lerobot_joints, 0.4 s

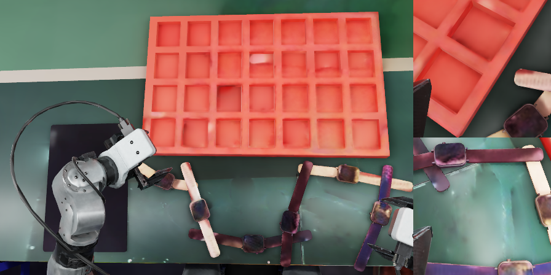R joints 27 -62 -36 -32 26 26 75, 174 -218 150, 29 60 -75, 92 -38 6, 71. L joints -27 53 2 -19 -1 54 -75, 306 171 133, 42 -56 -72, -85 -52 -9, 76. Camera 158 9 845, 24 9 -97, 0 -100 -9
{"right_j1.pos": 27.3, "right_j2.pos": -61.8, "right_j3.pos": -36.1, "right_j4.pos": -31.7, "right_j5.pos": 26.4, "right_j6.pos": 25.5, "right_j7.pos": 75.0, "right_grip.pos": 87, "left_j1.pos": -26.6, "left_j2.pos": 53.4, "left_j3.pos": 2.0, "left_j4.pos": -18.6, "left_j5.pos": -1.5, "left_j6.pos": 54.1, "left_j7.pos": -74.9, "left_grip.pos": 93}

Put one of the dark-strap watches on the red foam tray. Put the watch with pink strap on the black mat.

{"right_j1.pos": 17.2, "right_j2.pos": -69.2, "right_j3.pos": -21.1, "right_j4.pos": -28.3, "right_j5.pos": 23.3, "right_j6.pos": 15.4, "right_j7.pos": 75.6, "right_grip.pos": 79, "left_j1.pos": -31.0, "left_j2.pos": 61.6, "left_j3.pos": -9.7, "left_j4.pos": -19.5, "left_j5.pos": -4.3, "left_j6.pos": 46.5, "left_j7.pos": -77.1, "left_grip.pos": 84}
